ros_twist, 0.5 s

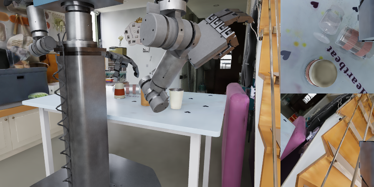R 251 -448 323, 94 -2 -35, 2 100 0, 162, tips -100 4 163, -213 -171 119, -192 -197 120, -52 -80 41, -35 -102 42. L 492 187 151, -5 22 -97, 97 23 0, 152, tips -106 11 160, -191 175 126, -170 200 126, -47 84 39, -29 104 40. Camera -530 -624 281, 83 53 -19, 54 -84 -1

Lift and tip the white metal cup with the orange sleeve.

right_twist: {linear: {x: 0.000, y: 0.000, z: 0.000}, angular: {x: 0.00, y: 0.00, z: 0.00}}
right_gripper: {position: 0.162}
right_thumb: {thumb_x: 0.000, thumb_y: 0.000, thumb_z: 0.000}
right_index: {index_x: 0.000, index_y: 0.000, index_z: 0.000}
right_middle: {middle_x: 0.000, middle_y: 0.000, middle_z: 0.000}
right_ring: {ring_x: 0.000, ring_y: 0.000, ring_z: 0.000}
right_little: {little_x: 0.000, little_y: 0.000, little_z: 0.000}
left_twist: {linear: {x: -0.019, y: 0.023, z: -0.039}, angular: {x: -0.01, y: 0.00, z: -0.01}}
left_gripper: {position: 0.126}
left_thumb: {thumb_x: -0.001, thumb_y: 0.022, thumb_z: -0.004}
left_index: {index_x: 0.036, index_y: -0.035, index_z: 0.025}
left_middle: {middle_x: 0.036, middle_y: -0.037, middle_z: 0.026}
left_ring: {ring_x: 0.000, ring_y: 0.000, ring_z: 0.000}
left_little: {little_x: 0.000, little_y: 0.000, little_z: 0.000}
